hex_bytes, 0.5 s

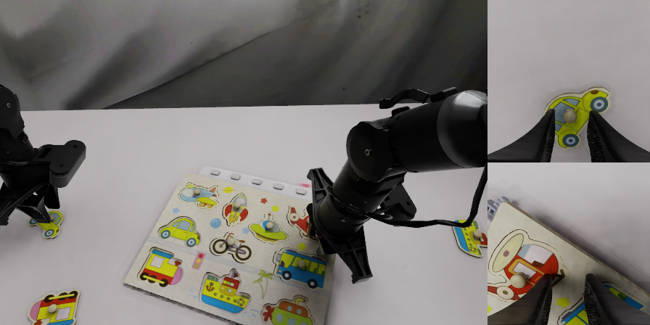R 108 436 297, -14 97 20, 24 23 -94, 26. L -355 443 374, 0 100 -3, -7 -3 -100, 26. Camera 477, -2 67 74, 100 3 0

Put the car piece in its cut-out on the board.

800800800800800800BE58058058AA800800800BC5
